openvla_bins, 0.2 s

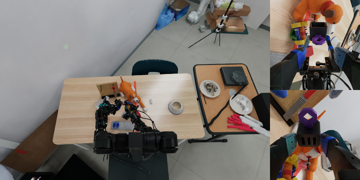R -61 112 1224, -47 -72 50, 54 -69 -49, 36. L -102 111 1177, 57 -14 81, 53 -69 -49, 44. Camera 1276, -1 -46 -89

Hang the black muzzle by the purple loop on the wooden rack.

128 128 128 128 128 128 0 132 126 134 128 129 130 104
